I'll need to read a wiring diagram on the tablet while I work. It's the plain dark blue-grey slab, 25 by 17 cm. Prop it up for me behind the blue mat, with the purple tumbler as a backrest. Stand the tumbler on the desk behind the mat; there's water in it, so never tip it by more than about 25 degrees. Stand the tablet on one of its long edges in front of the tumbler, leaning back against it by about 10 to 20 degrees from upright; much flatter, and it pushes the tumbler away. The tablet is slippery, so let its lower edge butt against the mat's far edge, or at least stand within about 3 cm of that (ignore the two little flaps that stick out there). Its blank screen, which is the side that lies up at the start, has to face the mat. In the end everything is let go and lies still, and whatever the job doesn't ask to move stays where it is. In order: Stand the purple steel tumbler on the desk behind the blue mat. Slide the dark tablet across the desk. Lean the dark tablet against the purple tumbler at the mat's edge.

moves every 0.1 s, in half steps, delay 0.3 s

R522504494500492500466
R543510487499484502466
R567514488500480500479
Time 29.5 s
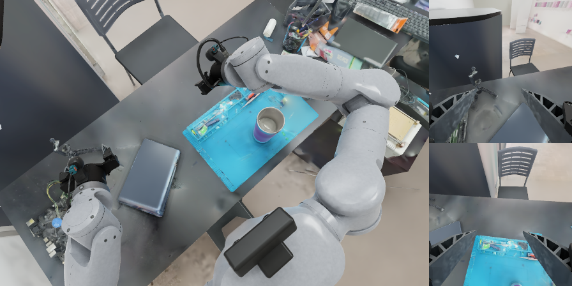C576 R500673348459583538570502572082e600646320 L420670288458558570586502551082e439664172

R577520488500478497500e598426444
R583522488498480496500e594404436
R561516496499490494500
R560514498501490496500
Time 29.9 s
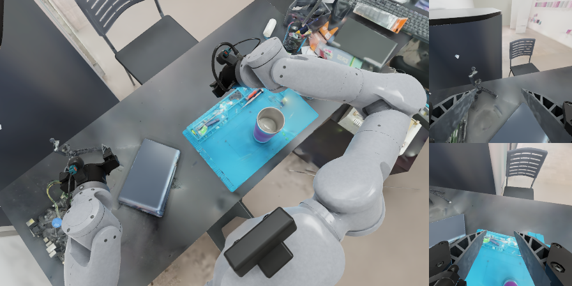C576 R507674345452582531559504581049e613640313 L420670288458558570586502551082e439664172

R561516483500478500500
R584520486500480497500
R559514492498490496500
R558516494498490496500e511434456
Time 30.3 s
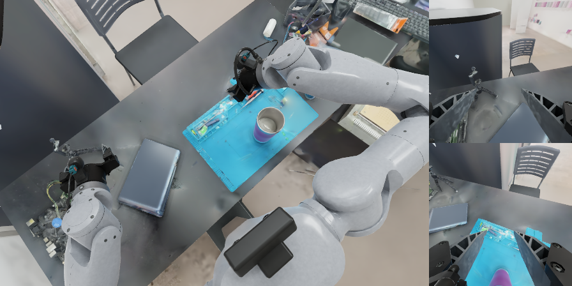C576 R518676342447582524547505588048e626625303 L420670288458558570586502551082e439664172

R561518486500480500500e509426449
R583524490499480494500
R555516494498490496500
R551518496498490499500
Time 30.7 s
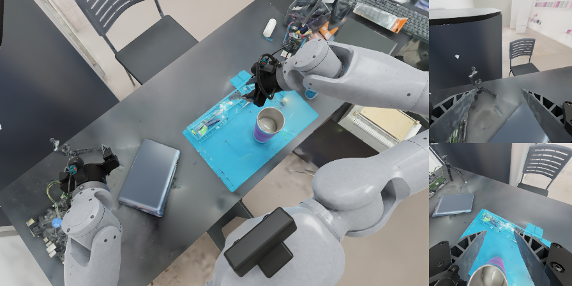C576 R527679339444581517536506593048e631612293 L420670288458558570586502551082e439664172

R558522487499482502500
R567526491498484499500
R550518493498488499500
R539518495498492499500
